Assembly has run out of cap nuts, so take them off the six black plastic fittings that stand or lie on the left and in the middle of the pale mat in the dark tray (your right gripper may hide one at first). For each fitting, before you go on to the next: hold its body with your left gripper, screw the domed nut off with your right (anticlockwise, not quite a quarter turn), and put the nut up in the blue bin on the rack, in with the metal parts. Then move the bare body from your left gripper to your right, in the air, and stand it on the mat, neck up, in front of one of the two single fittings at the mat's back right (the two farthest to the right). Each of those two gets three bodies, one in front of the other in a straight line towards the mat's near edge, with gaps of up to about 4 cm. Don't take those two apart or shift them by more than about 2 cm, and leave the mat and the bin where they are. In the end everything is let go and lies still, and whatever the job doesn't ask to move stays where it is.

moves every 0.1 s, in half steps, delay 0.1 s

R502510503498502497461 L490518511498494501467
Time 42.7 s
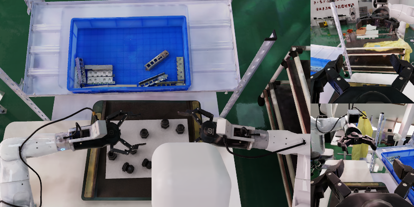C565 R513718333402507517516487598094e620725267 L494726334597510521520509402095e394727266

R505520508493504493461 L484538523497488502467
R510530512491506489471 L476554530495484503475
R512534514490508488491 L474562529494484502493
R513540516486508485500 L470564527494482502500
R514544517487508484500 L470564527494482502500e493510459
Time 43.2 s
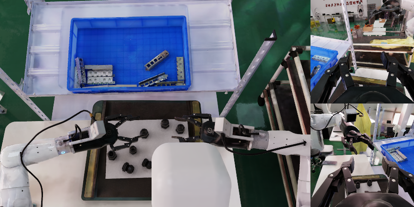C565 R515724335403516520520494598056e622723266 L489736340594512531531507405062e393730261

R515544519487508484500 L468566521494482502500
R515546516485508484500 L467566519494482502500
R516546518485508484500 L467566515494482502500
R515546519485506484500 L468564514494482502500
R515546519485506484500 L469566508494482499500
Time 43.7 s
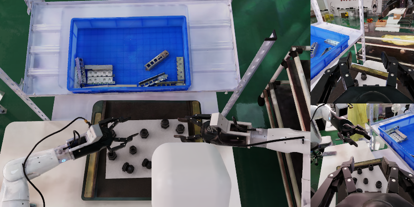C565 R519736340408533523526505596056e624718268 L481751346588515545545505411062e393733250

R514546517485506484500e503476515 L468566506494482499500
R514546515486508483500e503476515 L466570503493482500500
R516544518486510483500 L465566501494480502500
R516544518486508483500 L467566498494480502500
R514546517485508484500 L468568492494482502500
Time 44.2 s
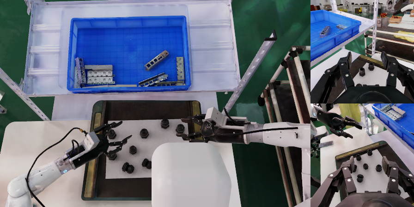C565 R523748344416549524534514593056e624712272 L472767348579517559559502420062e395738239

R514546517485508484500 L467568490493482500500
R513546516486508483500 L466564489493482500500
R513544516485510481500 L465566487494482502500
R514546515485510481500 L466564484494482502500
R515544516488510482500 L466564481492480503500
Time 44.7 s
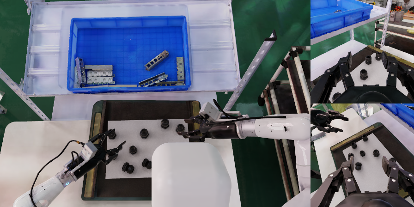C565 R526760348427565522546522586056e620709279 L464782345569521569571501430062e399742228

R515546516488510482500 L465564480492480503500
R513546516488510482500 L467564476493482504500
R513546516488512482500e483478528 L465564475493482504500
R514544515490512481500e481476529 L466562474491484504500
R514542517491510482500 L465562473491484504500
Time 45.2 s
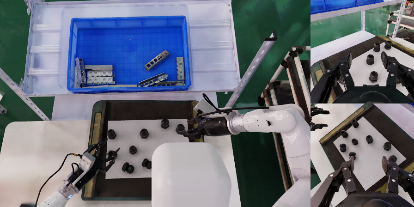C565 R530773352441578521559523578056e615705287 L455797341556527578581500442062e406745216

R512544518489508483500 L464560474492484505500
R515546516485510484500 L464562471491482504500
R514544515485510484500 L467562471491484504500
R513542513485508484500 L472562473491486504500
R507526507491504489500e473478525 L482540483495492503500
